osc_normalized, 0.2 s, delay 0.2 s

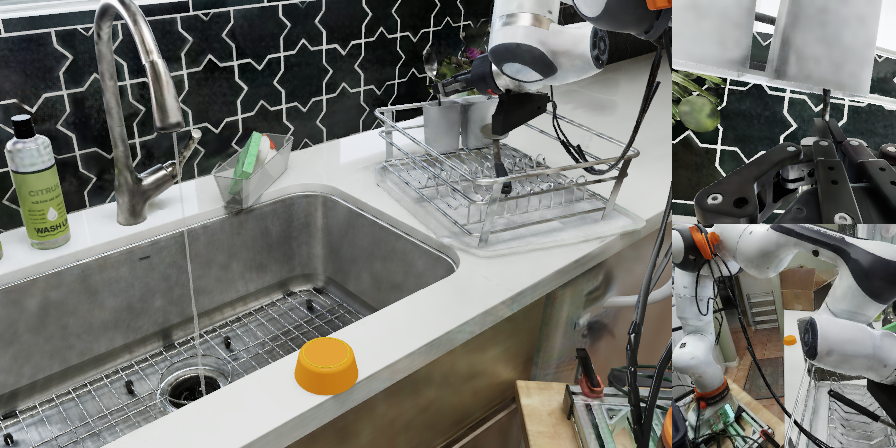R 283 -703 397, 64 -66 -39, 68 72 -10, 4. Camera 353 520 733, 9 -88 -46, -99 -11 0

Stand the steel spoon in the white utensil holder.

[0.000, 0.000, 0.000, 0.005, 0.005, 0.006, 1.00]
